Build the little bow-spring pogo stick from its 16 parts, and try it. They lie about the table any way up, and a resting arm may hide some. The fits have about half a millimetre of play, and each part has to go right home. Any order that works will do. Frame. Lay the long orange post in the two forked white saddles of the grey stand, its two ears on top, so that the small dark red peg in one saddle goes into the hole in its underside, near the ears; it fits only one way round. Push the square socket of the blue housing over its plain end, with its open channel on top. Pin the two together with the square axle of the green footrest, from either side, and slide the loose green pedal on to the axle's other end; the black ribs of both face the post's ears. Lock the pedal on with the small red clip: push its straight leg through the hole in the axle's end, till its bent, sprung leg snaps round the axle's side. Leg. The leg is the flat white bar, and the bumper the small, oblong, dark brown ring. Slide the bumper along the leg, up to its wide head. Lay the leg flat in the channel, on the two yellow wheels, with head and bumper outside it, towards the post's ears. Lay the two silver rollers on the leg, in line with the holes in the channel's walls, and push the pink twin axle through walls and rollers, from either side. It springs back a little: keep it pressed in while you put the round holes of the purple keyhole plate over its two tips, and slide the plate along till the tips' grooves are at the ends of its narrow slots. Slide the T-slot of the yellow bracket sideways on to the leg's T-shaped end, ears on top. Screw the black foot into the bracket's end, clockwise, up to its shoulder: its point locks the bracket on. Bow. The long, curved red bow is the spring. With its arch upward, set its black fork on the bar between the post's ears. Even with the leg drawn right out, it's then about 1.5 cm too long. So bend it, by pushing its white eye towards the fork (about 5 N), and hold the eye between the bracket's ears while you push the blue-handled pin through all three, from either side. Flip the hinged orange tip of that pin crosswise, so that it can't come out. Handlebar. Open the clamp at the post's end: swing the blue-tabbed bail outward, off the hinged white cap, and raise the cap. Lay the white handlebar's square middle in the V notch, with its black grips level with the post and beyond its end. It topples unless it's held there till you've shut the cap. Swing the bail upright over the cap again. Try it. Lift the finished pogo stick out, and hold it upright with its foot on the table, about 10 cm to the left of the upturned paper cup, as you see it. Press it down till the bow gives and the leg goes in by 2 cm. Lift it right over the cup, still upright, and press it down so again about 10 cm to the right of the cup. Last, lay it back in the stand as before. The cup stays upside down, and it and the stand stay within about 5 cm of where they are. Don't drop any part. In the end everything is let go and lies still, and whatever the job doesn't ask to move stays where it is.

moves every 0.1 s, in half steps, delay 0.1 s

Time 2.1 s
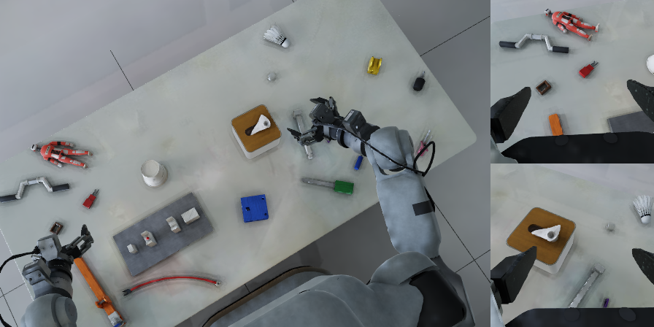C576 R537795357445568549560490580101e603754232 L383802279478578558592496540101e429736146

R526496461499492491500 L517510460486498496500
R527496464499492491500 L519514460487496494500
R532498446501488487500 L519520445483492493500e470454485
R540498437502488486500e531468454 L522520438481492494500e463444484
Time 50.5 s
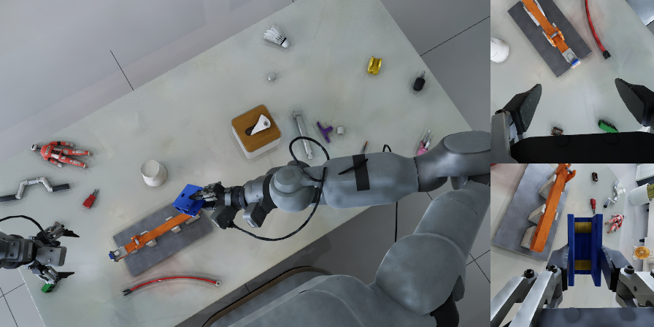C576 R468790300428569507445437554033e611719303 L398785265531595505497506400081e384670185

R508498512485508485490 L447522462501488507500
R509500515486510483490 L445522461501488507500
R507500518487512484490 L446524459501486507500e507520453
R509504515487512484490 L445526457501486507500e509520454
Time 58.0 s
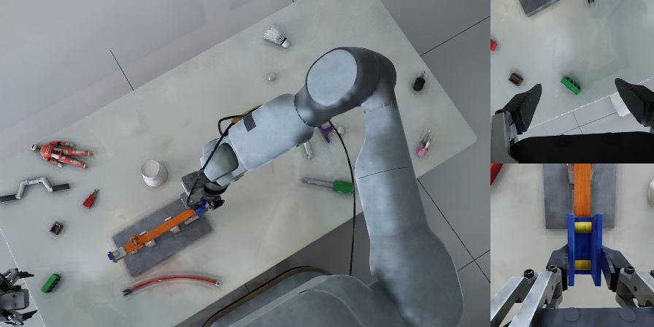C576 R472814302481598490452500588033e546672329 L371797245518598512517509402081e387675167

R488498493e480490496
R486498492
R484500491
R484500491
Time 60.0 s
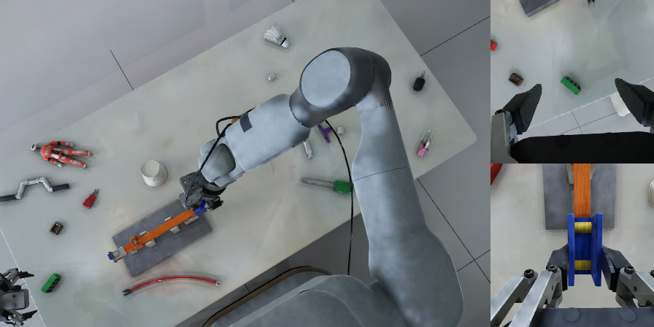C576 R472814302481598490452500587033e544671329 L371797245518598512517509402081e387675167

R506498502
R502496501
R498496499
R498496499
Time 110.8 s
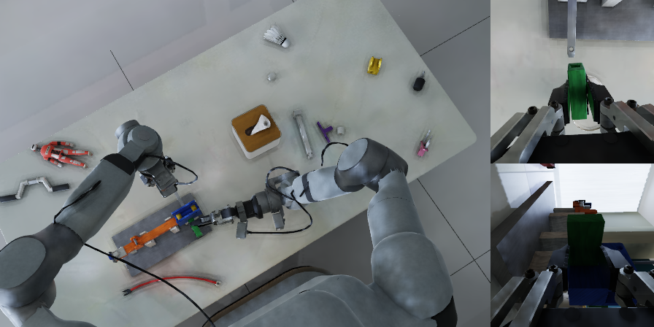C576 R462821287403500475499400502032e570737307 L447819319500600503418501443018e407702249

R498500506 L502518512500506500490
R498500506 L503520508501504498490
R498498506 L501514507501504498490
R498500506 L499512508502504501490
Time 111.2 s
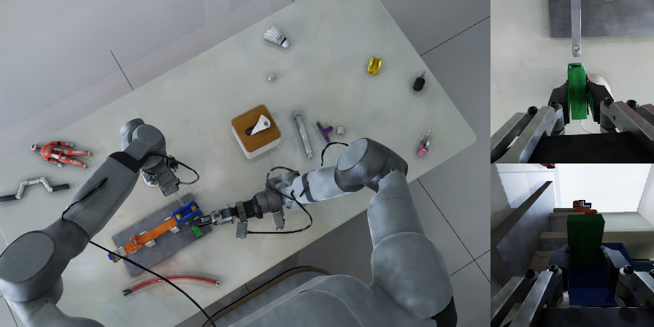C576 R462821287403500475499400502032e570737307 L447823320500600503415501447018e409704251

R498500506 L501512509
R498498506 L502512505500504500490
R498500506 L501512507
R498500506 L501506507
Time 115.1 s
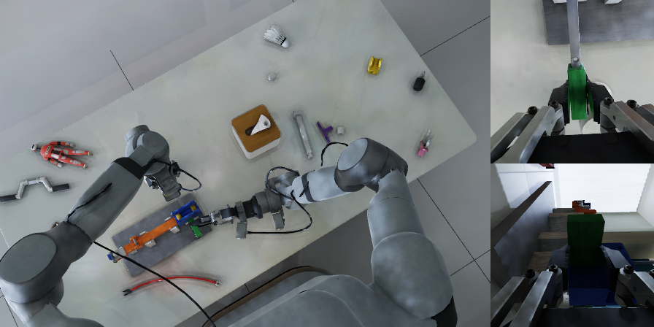C576 R462821287403500475499400502032e570737307 L448825318499600504414501449018e409705249

R499502506 L505498498
R499502506 L504498500
R499502506
R499502506
R499502506
R499502506
R499502506 L505498498503502499490
R499502506 L506498496
R499502506 L508498492
R499502506 L506498492
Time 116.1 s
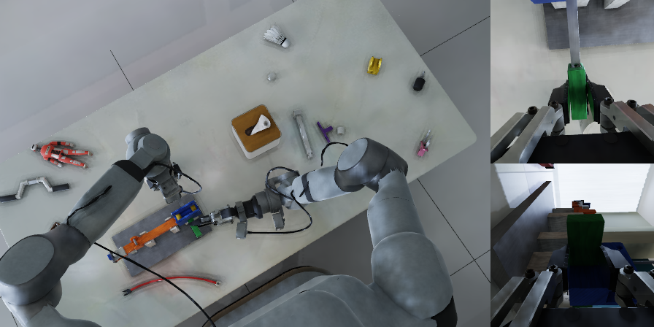C576 R462821287403500475500400502032e570737307 L449825316500600504413502450018e408705249

R499502506 L503500497
R499502506 L504500495
R499502506 L505498493
R499502506 L503498497
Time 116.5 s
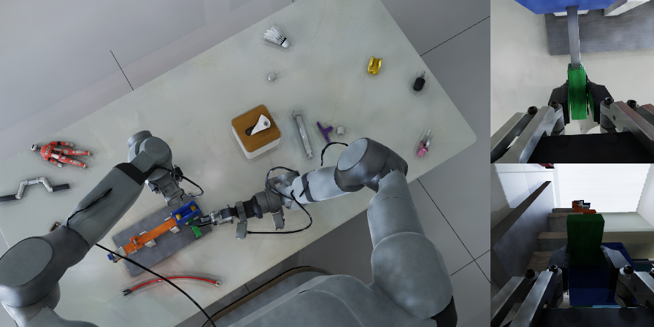C576 R462821287403500475500400502032e570737307 L451825314500600504413502450018e407705248

R499502506
R499502506 L498500506
R499502506 L498500506
R499502506 L498498506
R499502506 L498498506
R499502506 L498500506
R499502506 L498500506
R499502506 L498498506
R499502506 L498498506
R499502506 L498500506
R499502506 L498500506
R499502506 L498498506
R499502506 L502498501
R499502506 L506500496502502501490
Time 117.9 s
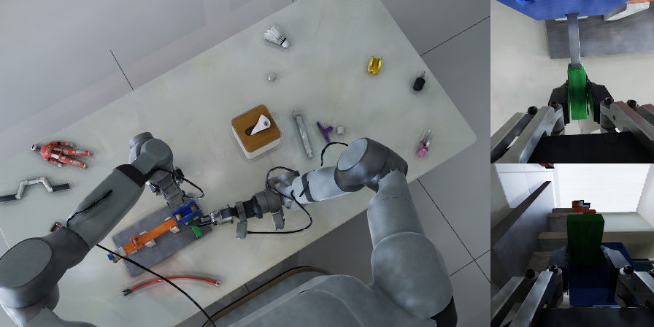C576 R462821287403500475500400502032e570737307 L451825313500600504413502450018e407705247

R499502506 L508498492
R499502506 L508498491
R499502506 L506498496
R499502506 L503500497
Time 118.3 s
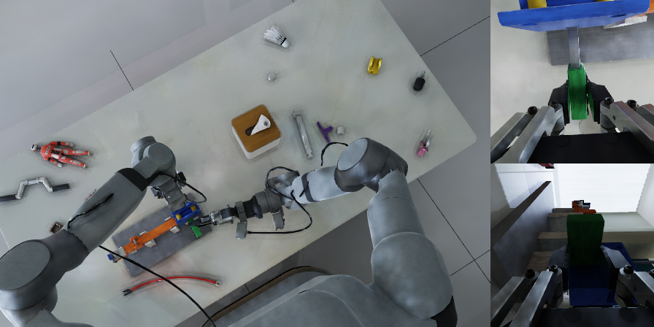C576 R462821287403500475500400502032e570737307 L452825311500600504413502451018e406705247

R499502506 L506500496
R499502506 L506500496
R499502506 L506498496
R499502506 L508498492
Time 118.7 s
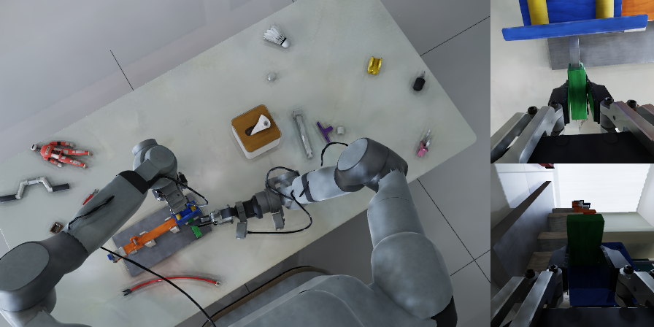C576 R462821287403500475500400502032e570737307 L453825309499600504413502451018e406705246

R499502506 L506498496
R499502506
R499502506
R499502506
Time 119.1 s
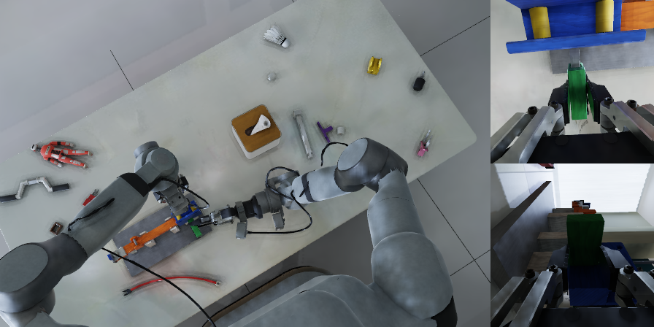C576 R462821287403500475500400502032e570737307 L454825308499600504413502451018e405705246

R499502506
R499502506
R499502506
R499502506
R499502506
R499502506
R499502506
R499502506
R499502506
R499502506
R499502506 L503500499
R499502506 L504500495498498499490
R499502506 L507500488
R499502506 L510500482
R499502506 L513500480
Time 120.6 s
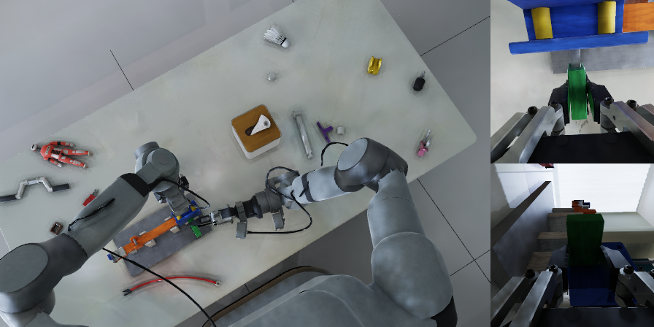C576 R462821287403500475500400502032e570737307 L454825308499600505414502450018e405705245

R499502506 L513500480
R499504506 L513502480
R499504506 L515504476
R499504506 L516504474
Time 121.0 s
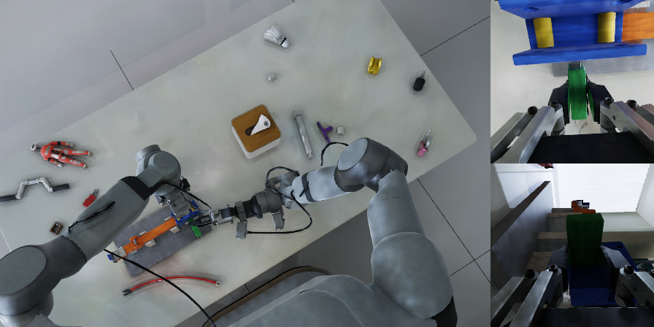C576 R462821287403500475500400502032e570737307 L455825306499600505414502450018e405705244

R499504506 L514504478
R499504506 L513504480
R499504506 L512504483
R499504506 L508504486
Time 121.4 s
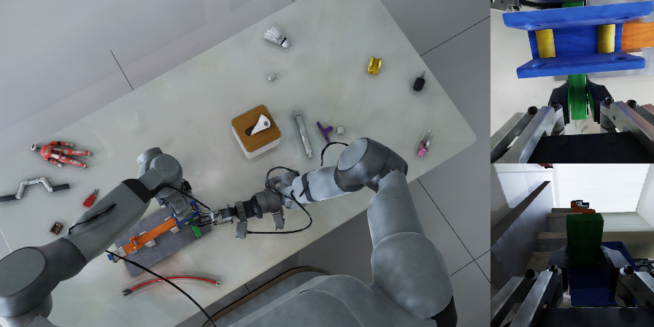C576 R462820287403499475500400502032e570737307 L456825305499600505414502450018e404705244

R499504506 L508504486
R499504506 L508504486
R499504506 L508504486
R499504506 L507504488
R499504506 L506504492
R499504506 L506504492
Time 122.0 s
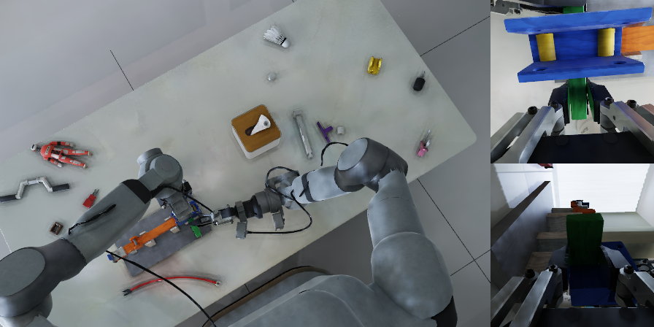C576 R462821287403500475500400502032e570737307 L456825305499600504413502450018e404705244

R499504506 L506504492
R499504506 L506504492
R499504506 L506504492
R499504506 L506504492
R499504506 L506502492
R499504506 L505502493
R499504506 L505502493
R499504506 L505502493
R499504506 L505502493
R499504506 L505504493
R499504506 L504506495
R499504506 L505506493
R499504506 L506506492
R499504506 L506504492
R499504506 L506504492
R499504506 L505504493
R499504506 L505504493
R499504506 L505504493
R499504506 L505504493
R499504506 L505504493
R499502506 L505504493
R499502506 L504504495
R499502506 L502502496
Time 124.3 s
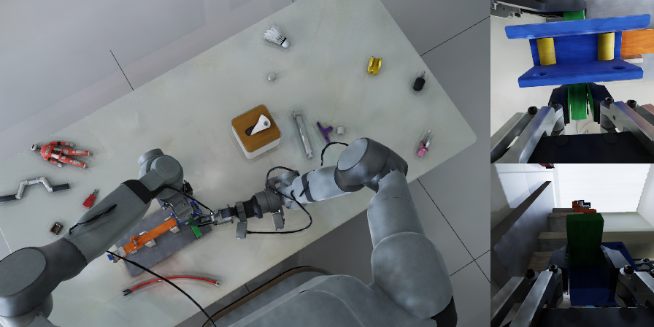C576 R462821287403500475499400502032e570737307 L457825304500600504413502450018e404705244

R500500504
R500500504
R498500506
R498500506 L501500498
R497500507 L502500496
R497500507
R497500507
R497500507
R497500507
R497500507
R497500507
R497500507
R497500507
R497500507
R497500507
R497500507
R497500507
R497500507
R497500507500500500514 L502500496500502500514
R497500507500500500512 L502500496500502500512
R498500506500500500510 L499500497500502500510
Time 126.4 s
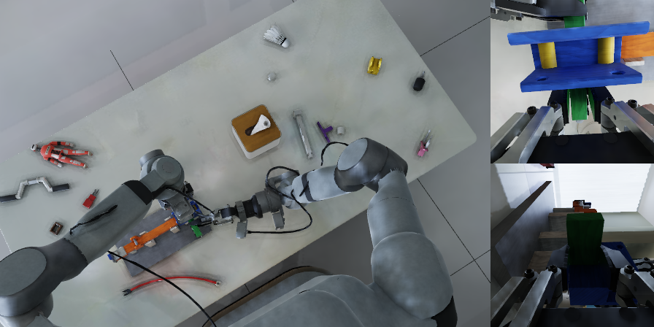C576 R462821290403500476499400502040e570737307 L459825303501600504413503451027e404705244

R502502490 L488500503
R503502488 L485500504
R503502488 L485500504
R503502488 L483500504
R503502488 L483500504
R503502488 L485500504
R502504490 L485500504
R501504492 L485500504
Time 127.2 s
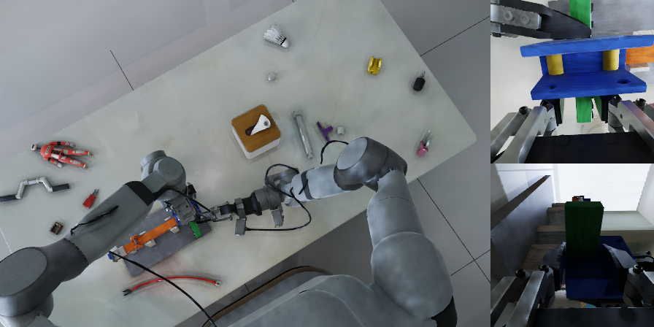C576 R462821289403500475499400502042e570737307 L459825303501600504413503451029e405706244

R502502494 L485500504
R502502494 L485500504
R502502494 L486500503
R502502494 L490500502
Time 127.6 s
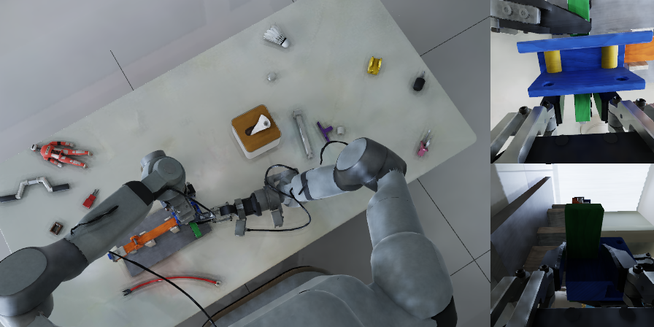C576 R461821289403500475499400502042e570737307 L458825303501600504413502451029e405706244

R502502494 L493500501
R502502494 L493500501
R503502497 L494500499
R503502499 L494500499
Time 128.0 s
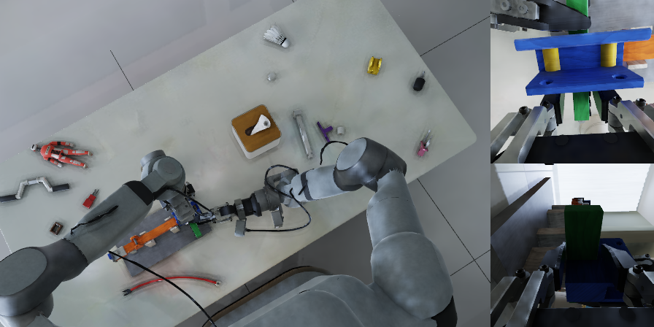C576 R461821289403500475499400502042e570737307 L458825303500600504413502451029e404706244

L496500500
L496500500
L496500500
L496500500
L496500500
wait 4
R529500508 L496470498
R558500516 L494440499502502501500
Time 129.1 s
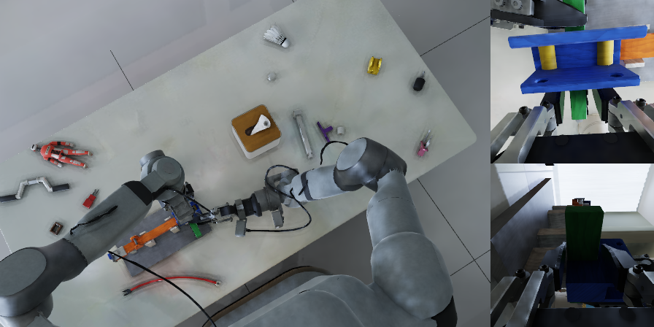C576 R463821289403500475500400502042e571736308 L457824302499600503413501451029e403704243

R567502520 L496428505
R558492527502500494500 L480452500510512498517
R551482537502500490500 L458476497516520498517
R545474548503500493500 L447490486513518499512
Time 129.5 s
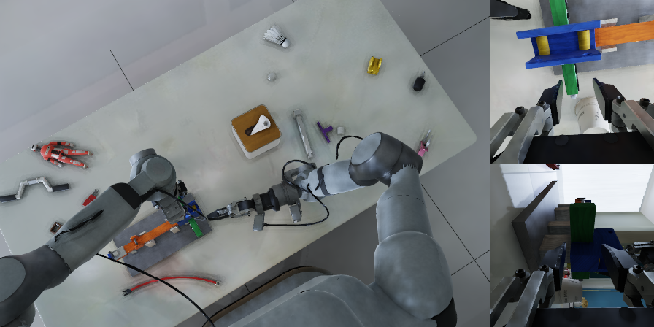C576 R477820295403505475495400501042e579731310 L450814303500599511409504458043e398698237

R539470545503500493500e549454519 L453494484513518499500
R539470545502498490500e551450518 L451498488514518497500
R533464554503500493500 L454500485512518497500
R528462556506502492500 L452502486513518499500
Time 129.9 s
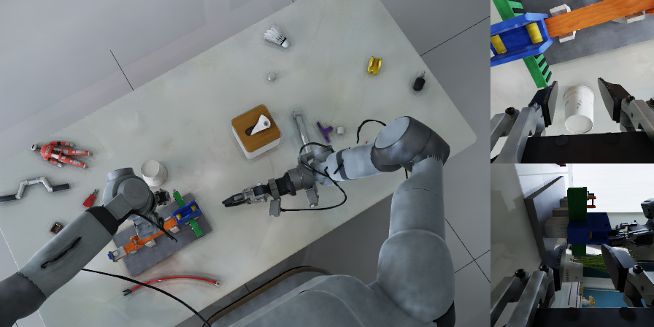C576 R487816304404513474487401499042e589721314 L439813301503598521405509472046e391694225

R534466552505500489500 L449504487515520500500
R536468548502498490500 L452506486513518499500
R533468549504500491500 L452506486512516498500
R537468551505500489500 L449506487513518499500
